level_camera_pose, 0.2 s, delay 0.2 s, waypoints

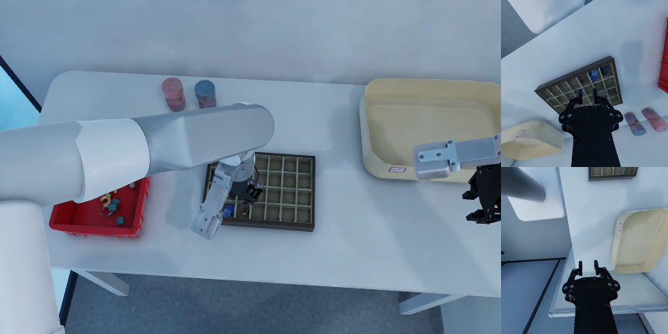R 353 593 231, 0 100 0, 7 0 100, 29. L -22 773 316, 0 100 0, -89 0 46, 24. Camera 862, 0 89 45, 100 0 0
R588648308500600500507500600029 L495693329500600500411500546024

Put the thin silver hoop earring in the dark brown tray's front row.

R588648308500600500508500600030 L482692336500600500411500546024
